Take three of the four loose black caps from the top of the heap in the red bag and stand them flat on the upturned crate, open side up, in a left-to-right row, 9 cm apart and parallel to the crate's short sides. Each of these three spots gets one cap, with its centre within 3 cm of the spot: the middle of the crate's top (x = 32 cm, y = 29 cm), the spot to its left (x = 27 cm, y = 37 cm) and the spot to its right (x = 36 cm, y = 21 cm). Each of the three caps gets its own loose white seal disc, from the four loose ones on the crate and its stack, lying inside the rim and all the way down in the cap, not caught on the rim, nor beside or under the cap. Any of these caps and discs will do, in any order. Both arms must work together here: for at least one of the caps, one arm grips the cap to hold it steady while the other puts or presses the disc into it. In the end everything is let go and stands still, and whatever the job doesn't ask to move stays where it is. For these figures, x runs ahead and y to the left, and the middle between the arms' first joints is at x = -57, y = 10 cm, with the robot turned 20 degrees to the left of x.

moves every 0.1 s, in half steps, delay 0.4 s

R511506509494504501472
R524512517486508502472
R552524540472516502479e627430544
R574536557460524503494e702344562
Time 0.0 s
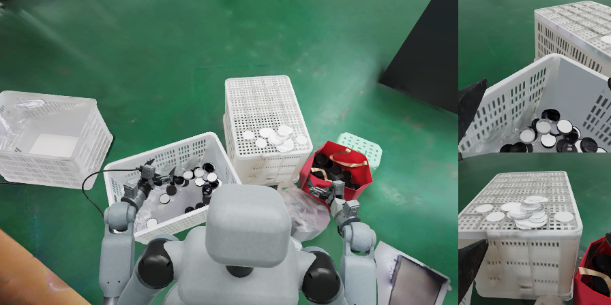C557 R597745385481527594598499520102e602752229 L438747396536529589593499463101e414756244

R591556563448528501500
R599564566444530501500e662312640
R608558570443532499500e625300665
R614552572445532499500
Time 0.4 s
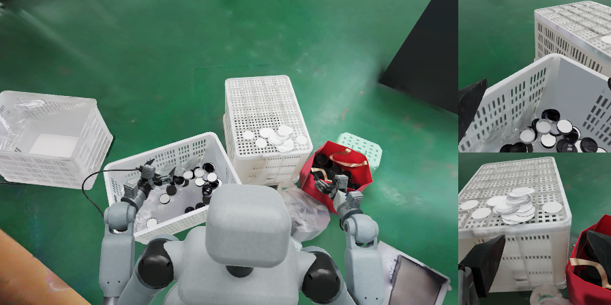C557 R606749392490542590600506508074e619740239 L438747396536529589593499463101e414756244

R616548569448532501500
R620546567447534499500
R607540559457528498500
R589534551465522497500
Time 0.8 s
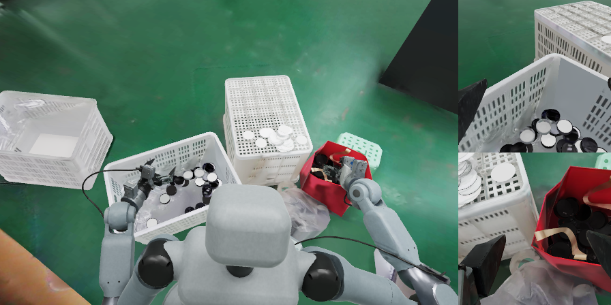C557 R623761405503574567599509485074e644700268 L438747396536529589593499463101e414756244

R562526530476516499500e448446608
R542510525488510500500e457462574
R527506507494506499500
R514504500
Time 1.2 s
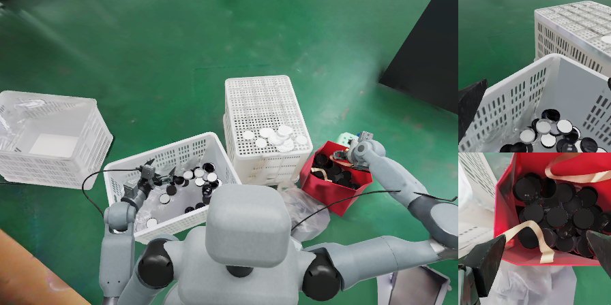C557 R641770416512592538594502465074e641666301 L438747396536529589593499463101e414756244

hold
hold
hold
hold
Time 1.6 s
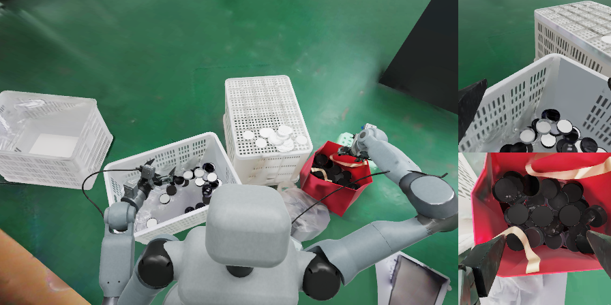C557 R646771419514593533592500461074e635660313 L438747396536529589593499463101e414756244

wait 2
R501514504498492500500
R503528508498486500500
R509560519494470501500
R512584527492456501500e469524575
R522614525492450499500e460546594
R532630526492450497500
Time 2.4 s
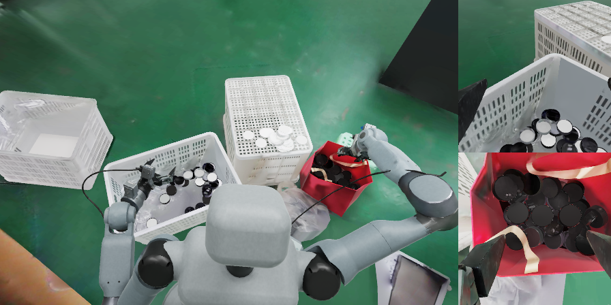C557 R646774420512594532594499466074e634662316 L438747396536529589593499463101e414756244

R529640518492462497500
R524638517494472499500
R515616510498484498500
R515596508500492498500
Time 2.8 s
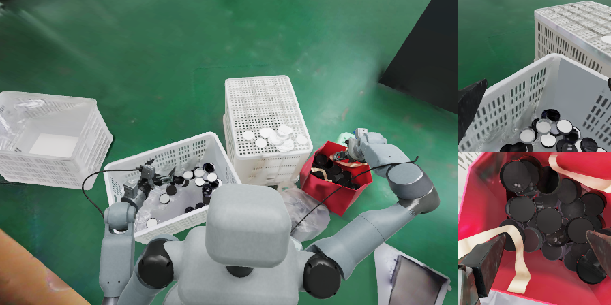C557 R646795426499596529600500502074e628671330 L438747396536529589593499463101e414756244

R507560507
R505538505
R503512506e487510512
R499504504e491500509
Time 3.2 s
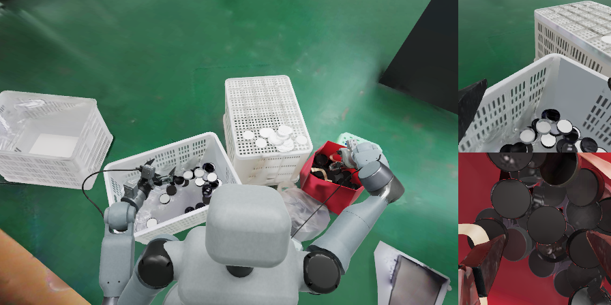C557 R649819427496596526599500516074e622689342 L438747396536529589593499463101e414756244

hold
hold
hold
hold
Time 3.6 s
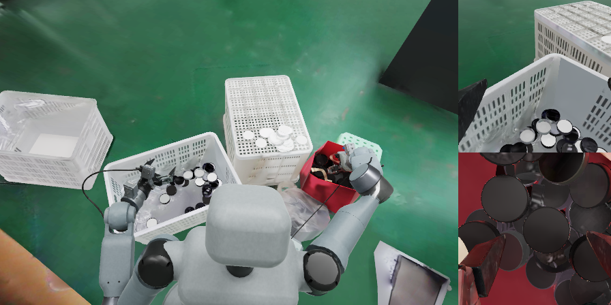C557 R649824428496596526599500516074e620696344 L438747396536529589593499463101e414756244

R502514502
R502530502
R500556498
R498568500
R500562500
R504550501
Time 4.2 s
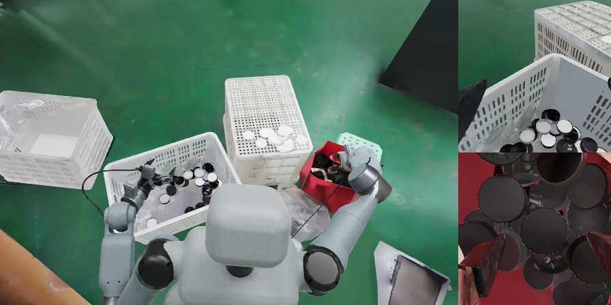C557 R650827428496596526599499516074e618699345 L438747396536529589593499463101e414756244

R504530503
R502520502
R501506504
R498502502
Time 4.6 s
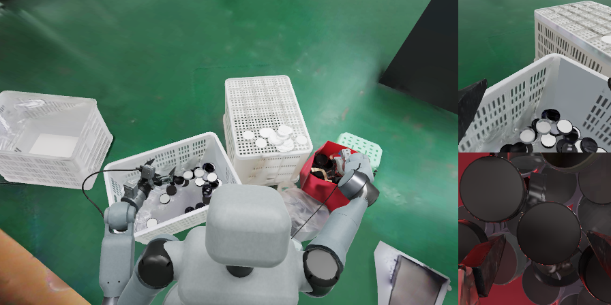C557 R649839428496596526599500516074e615710346 L438747396536529589593499463101e414756244

hold
hold
hold
hold
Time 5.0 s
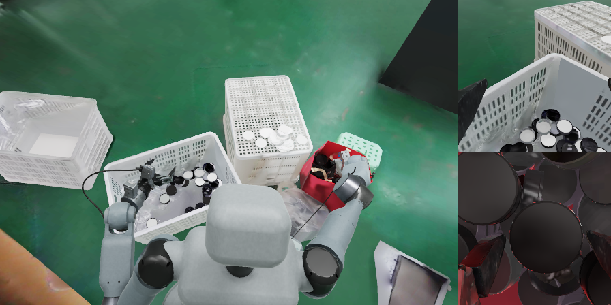C557 R650841428496596526599499516074e614715346 L438747396536529589593499463101e414756244

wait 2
R500500500500500500478 L513500504497500494500
R500500500500500500478 L527502509495502491500
R500500500500500500484 L563500520487504479500e471506542
R500500500500500500490 L589502531480506470500e435486559
R502484498500500500490 L616502537475508465500
R501466494500500500490 L624508538473508463500
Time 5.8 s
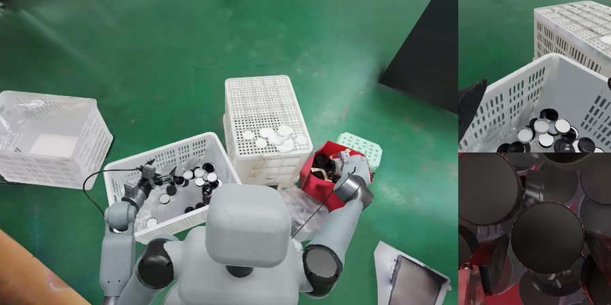C557 R650841428496596526599500516063e614715346 L440747397537530588593495463101e411756247

R503424492 L630508539473510461500e459508614
R498394486 L627506542472508459500e491526618
R495368493e526360484 L625506546472508459500
R491362493e515370478 L627504546474508459500
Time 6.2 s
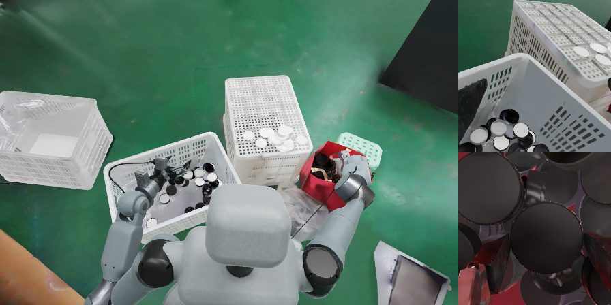C557 R650838428496596527599499516063e616708345 L461748404548533581586465463101e403757262

R489360493502498500490 L627504546474508459500e538532606
R489358495504498501490 L627504546472506457500e533518600
R459366497515496508490 L623510544471506461500
R438372502526494511490 L627508544470508460500
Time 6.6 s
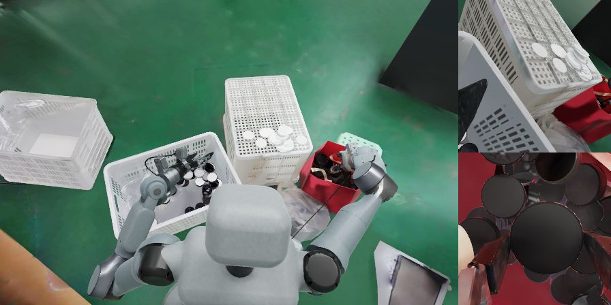C557 R650814427496596527599499516063e622685341 L486749412562532572569435469101e404762283

R403400497539490517490 L625506546472508457500e565520578
R381418500547486520490 L621508549472506457500e560510573
R368444493549484522490 L623514546471506461500
R365452498551484521490 L627512544470506460500
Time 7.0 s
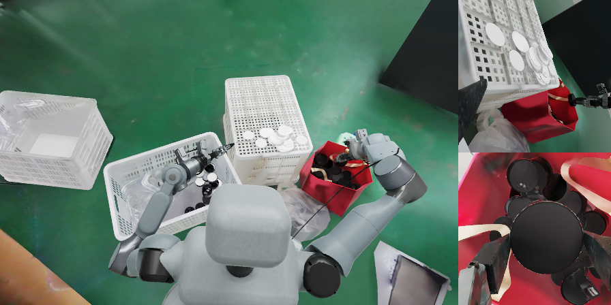C557 R645785428493592538598500518063e627666329 L512749420574525562544412482101e416769301

R366456495549484522490 L619510543473506461500
R370456495549484522490 L610512542473506463500e562494556
R371454499551486521490e530562466 L590510537478504469500e535486554
R370456497551486521490e521562493 L573514531483504478500
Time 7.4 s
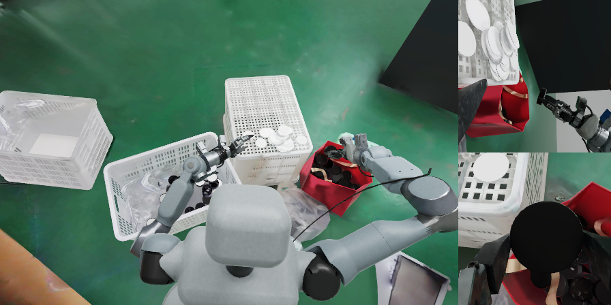C557 R622770430477570567596504529063e637661309 L538749429583512555515401500101e431772314

R365460502549486522490 L551512520488502485500
R362464508547486520490 L532506512491502491500e500486528
R361478516538486515490 L513504506e473482528
R366488522532488512490e480572577 L503504504
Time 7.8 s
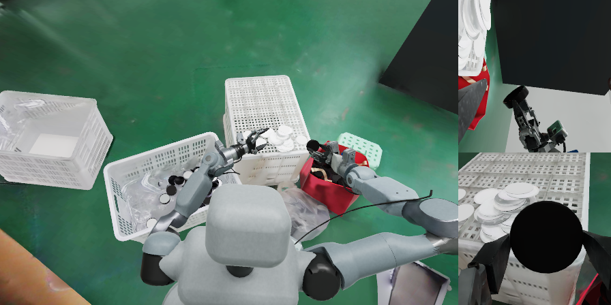C557 R597759431461536585592504540063e642670304 L556750436586501551492401515101e442772323

R388494525521492509490e490586546 L500504500
R417498527515498508490
R444496521511498505490 Le474486516
R463500513504498503490e495538511 Le468482520
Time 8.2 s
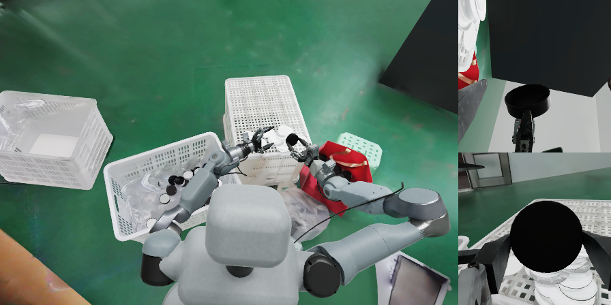C557 R569751435451504587587500549063e640680316 L560751437586499550488403519101e443770327

R489504508e502524498
hold
R504504499
R504502499
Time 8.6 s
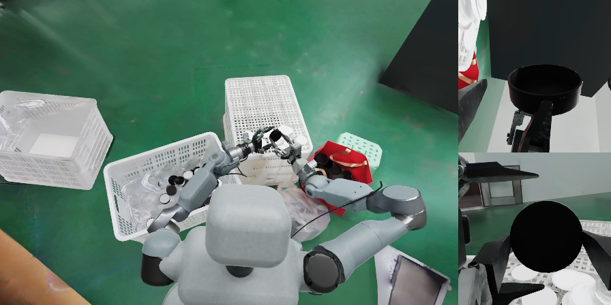C557 R556750438449496586586500551063e638691322 L560751437586499550488403519101e441769328

R502502500
hold
hold
hold
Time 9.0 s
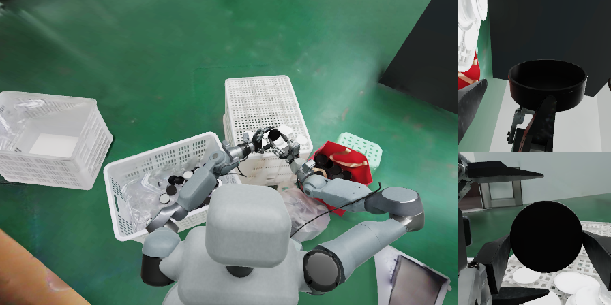C557 R556750439450495586586500550063e638693322 L561751437587499550488403519101e440768329

hold
hold
L500500500500500500460
L500500500500500500460
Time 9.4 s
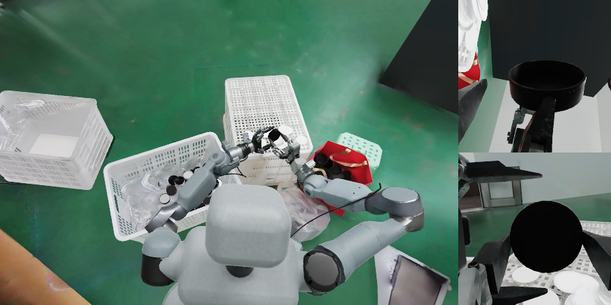C557 R556750439450496586586500550063e638693322 L560751437586499550488403519101e439768330

L500500500500500500460
L500500500500500500479e491494505
L500498500502500500490e491494505
L500498500502500500490
L500498500500500500491
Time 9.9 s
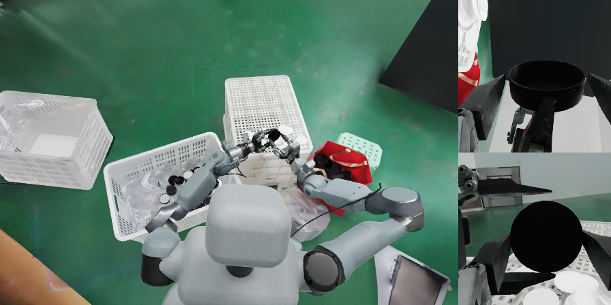C557 R556750439450496586586500550063e638693322 L560751437586499550488403519063e439768330

hold
R500502500500500500514
R500500500500500500506
Re508518485 L492502515
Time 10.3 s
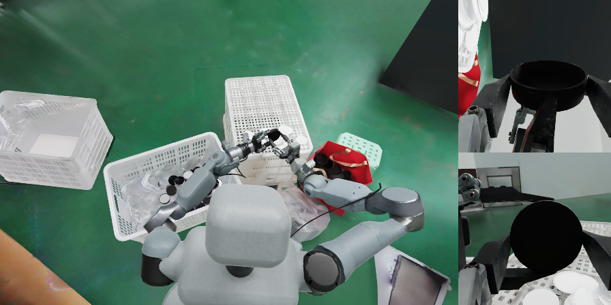C557 R556750439450496586586500550063e638693322 L560751437586499550488402519063e438767330

Re510522483 L482508531502500502490
R499502504496502499500 L453518559520500512490e470468536
R491504507494502497500 L432522580537500519490e460454548
R476508515483506492500 L427524574553500531490
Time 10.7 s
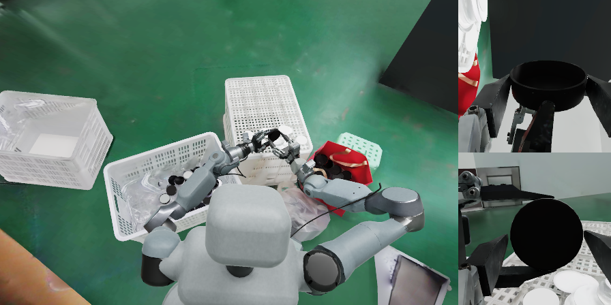C557 R555750439449496586586499551069e638693322 L560751438587499550488403519063e437766332

R464516521474510489500 L437522555561500536490
R447512525470510488500e485480526 L441516542564502538490
R441516528464512485500e475478540 L439516542564502538490
R438512532462512485500 L438514547565502536490
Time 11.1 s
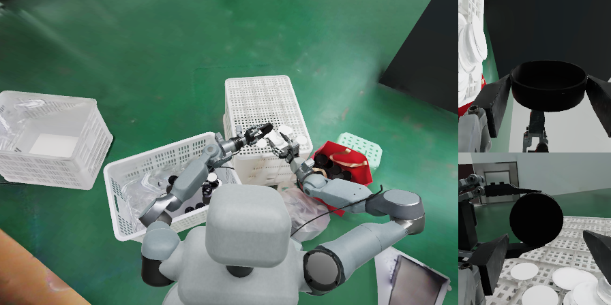C557 R555753441453504588588501547069e638693322 L549753450587497549501400493063e432760338

R436508533464512485500 L438516547565502536490
R440512534463514483500 L436518547564500538490
R444512538463514483500 L434514547564500538490
R449522543470510488500 L437512545563500536490
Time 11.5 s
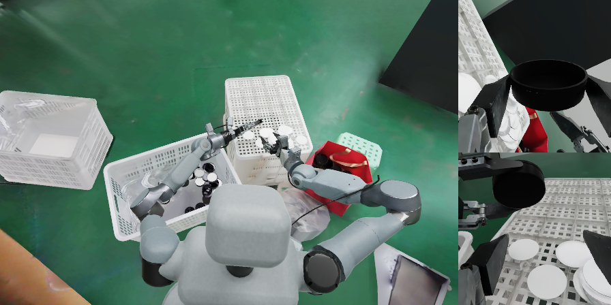C557 R546760447464532587593503538069e632688330 L538754458589496546524419447063e425751345

R456536548474510489500 L438514547563500536490
R475548542483508492500 L445516540552500529490
R482542535494504497500 L454512534542500525490e516484518
R497536521 L475510522526500517490
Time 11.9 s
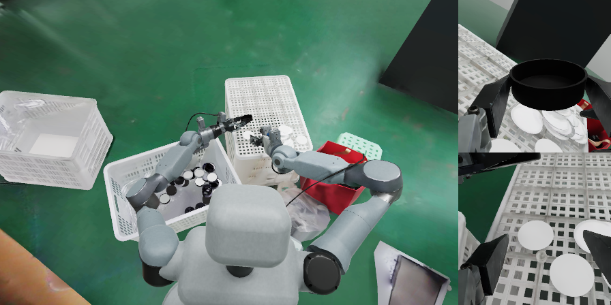C557 R535765453477558578596500528069e620683343 L526755467590498543539461417063e423742351

R495526511 L482500516517498508490
R497510504 L493502507508500503490
R496504501 L498504502
R494502499 L502504500
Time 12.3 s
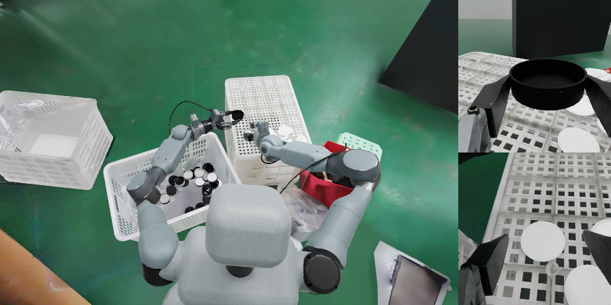C557 R531774459483565574597498524069e610684352 L517757473591500542542497409063e425738355

R494502499
R494502499
R496500499
hold
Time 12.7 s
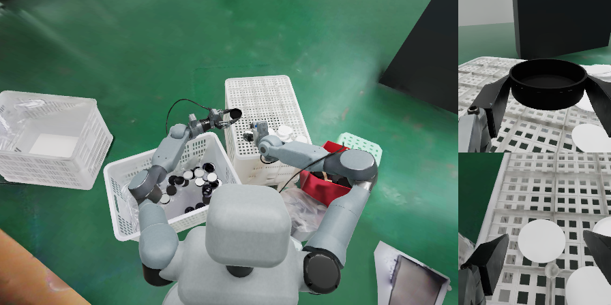C557 R532775460483565574597498524069e609686352 L516757474591500542542501409063e426737356

hold
hold
hold
R499512506
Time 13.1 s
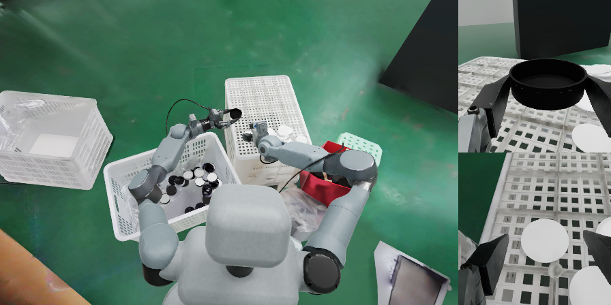C557 R531775460482565574597499524069e609686352 L516757474591500542542501409063e426737356

R498524512
R496536515
R496542517
R500540512
R501534506
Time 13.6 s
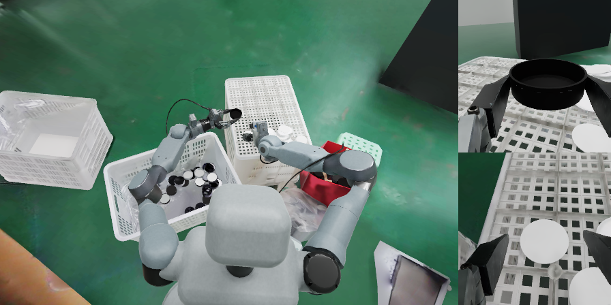C557 R531777461482565574597499524069e608688353 L516757474591500542542501409063e426737356

R500522502
R498514500
R498506502
hold
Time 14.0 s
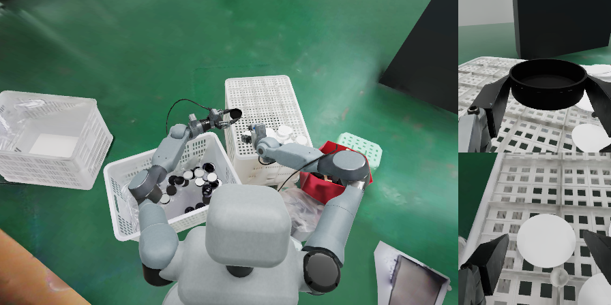C557 R530784464482565574597499524069e605692355 L516757474591500542542501409063e426737356

hold
hold
hold
hold
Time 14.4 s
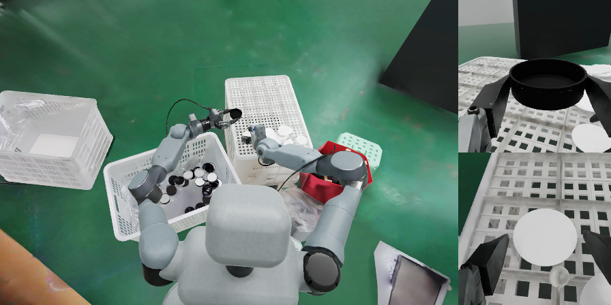C557 R530786464482565574597499524069e605693355 L516757474591500542542501409063e426737356

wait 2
R500504498500498500478
R500506498500498500478
R502506498500500500484
R506506497498502500494
R506506497498502500494
R504506497498500500494
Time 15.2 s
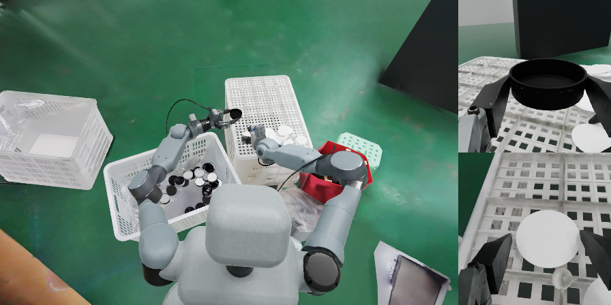C557 R529786464481564574597499525053e605693355 L516757474591500542542501409063e426737356

R505490495496500499504
R507472493
R509424493492502497500
R507382493490500497500
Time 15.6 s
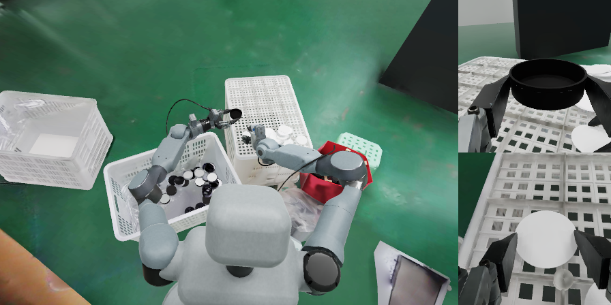C557 R529786464481564574597500525053e605692355 L516757474591500542542501409063e426737356

R513350488488500498500 L514500496
R525356473481500496500 L529500492
R530384466479500495500 L566500479
R534408465479500495500e502418471 L591500470
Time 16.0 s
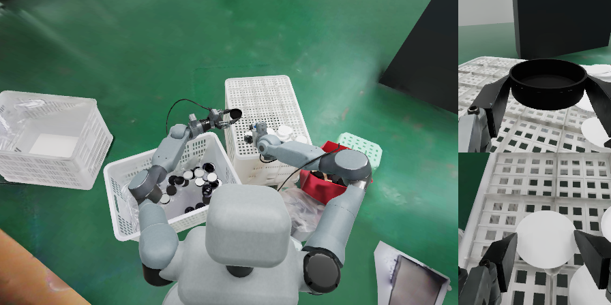C557 R532775461484571569597499524053e607685353 L516757474591500542542501409063e426738356

R529446472483500496500e493432479 L598498463
R524462487492502497500 L584498467
R509486493 L554500479
R502492500e487470496 L534500485
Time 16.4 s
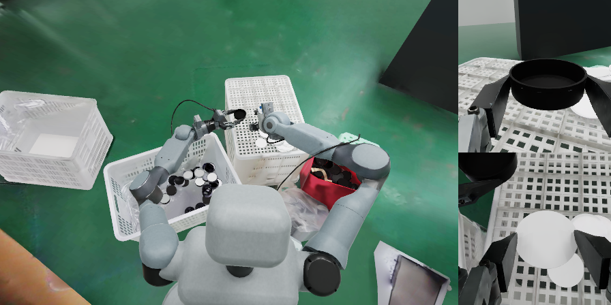C557 R538755453486582555597500524053e610671348 L526757472590500543543501410063e427739355

R500494502e487472496 L514502496
R501490504 L504502499e505510495
R498492502 Le503508496
R496494503 L496500503
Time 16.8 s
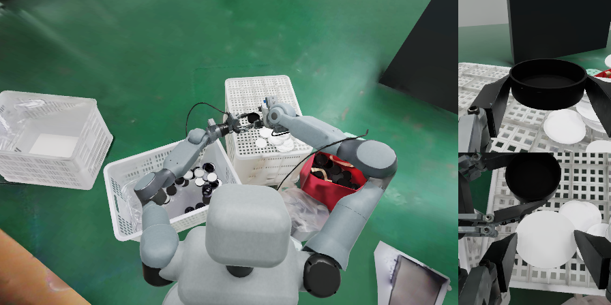C557 R541751451487585552597500524053e609663346 L539757467591499542543501409063e430742355

R498496502 L496500503
R498496502 L496500503
R500496502 L496502503
hold
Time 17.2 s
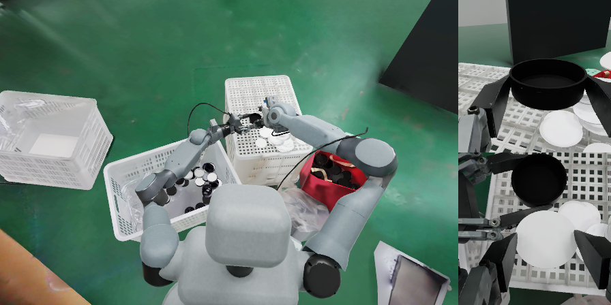C557 R541751451488584552597499524053e608661346 L540757467591500542542501409063e431743355

hold
hold
hold
R496504513
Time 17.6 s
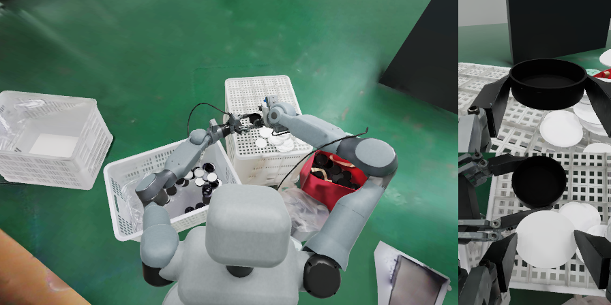C557 R541750451488584552597499524053e608661346 L540757467591500542542500409063e431743355

R491506525
R487514542
R485516554e440492532
R485514554e435488531
R495508553
R500506542
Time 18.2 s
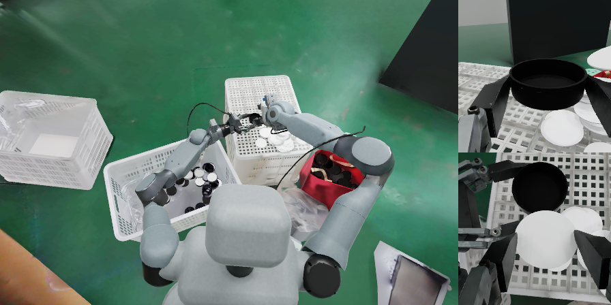C557 R539751456488584552597500524053e604661348 L540757467591500542542501409063e431743355

R498510531
R499506520e471494510
R500504512e474488505
R503500508
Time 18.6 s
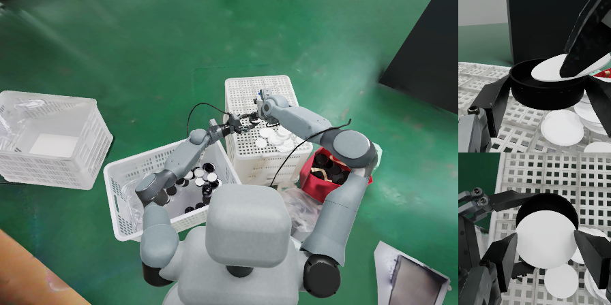C557 R536753465487584553597500524053e594660353 L539757467591500542542501409063e431743355

R503500504
hold
hold
R500500500500500500514
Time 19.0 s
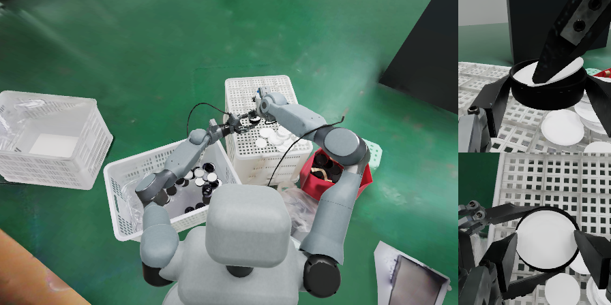C557 R536754468488584553597500524053e590661355 L539757467591500542542501409063e431742355

R500500500500500500508
R500492498512500502505
R500482498523500505500
R499492490512498502500e522484483
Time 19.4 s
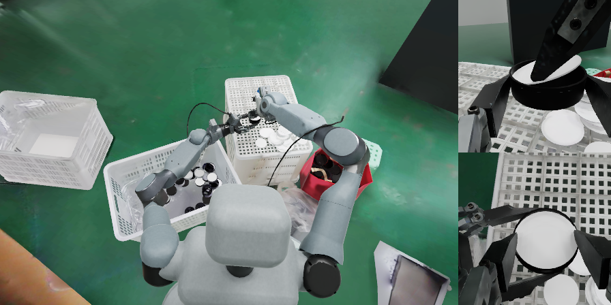C557 R536754468488584553597500524055e591660355 L539757467591500542542501409063e431742355

R494502489e501488494
R497500496
hold
hold
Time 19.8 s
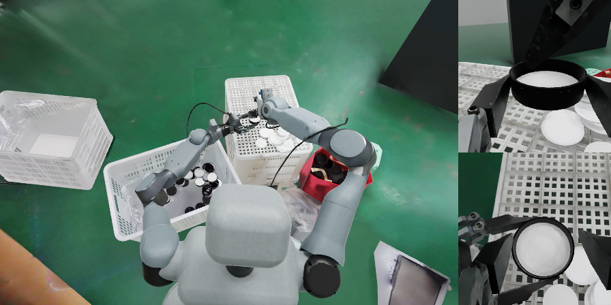C557 R536752469486578561597499523061e594659353 L539757467591500542542501409063e431742355

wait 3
R500504500500500500468
R500510500500500500468
R500520498500500500477
R502528498500500500494
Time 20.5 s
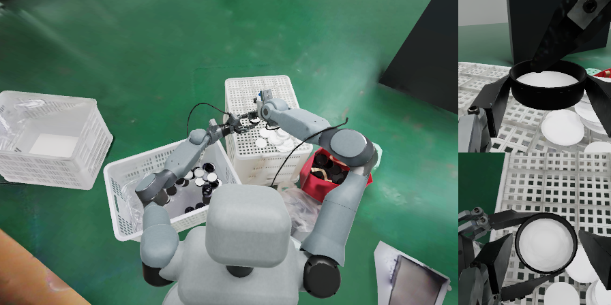C557 R535752468486578560597499524061e594658353 L539757467591500542542501409063e431742355

R500528498
R502526498
R500520500
R500516498
